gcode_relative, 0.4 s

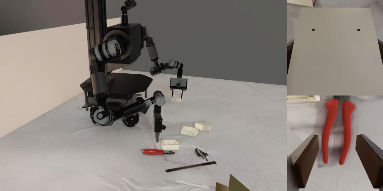R 406 -467 104, 0 0 -100, 24 -97 0, 36. L 466 123 178, 0 -71 -71, -100 0 1, 67. Base. Camera 655 -1964 947, -21 92 -34, 98 22 0

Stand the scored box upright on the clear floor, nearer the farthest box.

T2 G91 G1 X0.0 Y0.0 Z0.0 A0.0 B0.0 C0.0 S51.8
M100 (base) 17.0 10.4 0.4
